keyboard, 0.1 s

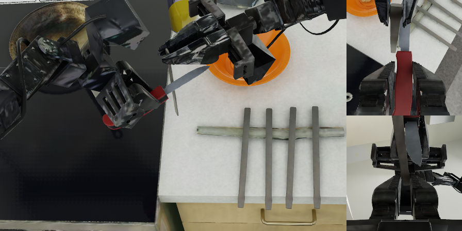R -83 584 482, -90 -5 -44, 44 1 -90, 12. L -118 650 458, 55 79 28, 46 0 -89, 23. Camera 854, -11 84 54, 99 13 0

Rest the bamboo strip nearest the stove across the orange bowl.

R> f1 x12 L> a1 f14 w2 x23
